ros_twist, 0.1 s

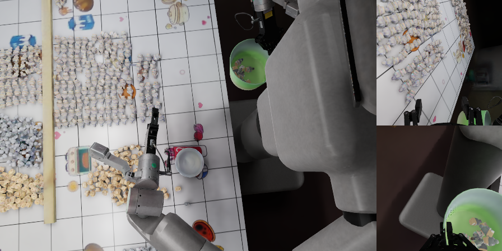R -30 -235 124, -24 71 -66, 91 41 10, 3. L 362 -61 122, -8 -87 -49, -34 -44 83, 68. Camera 274 110 898, -2 -18 -98, -99 12 0

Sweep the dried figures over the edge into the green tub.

right_twist: {linear: {x: 0.272, y: -0.019, z: 0.002}, angular: {x: -0.05, y: -0.02, z: -0.02}}
right_gripper: {position: 0.000}
left_twist: {linear: {x: 0.001, y: -0.003, z: 0.005}, angular: {x: 0.00, y: 0.00, z: 0.00}}
left_gripper: {position: 0.070}
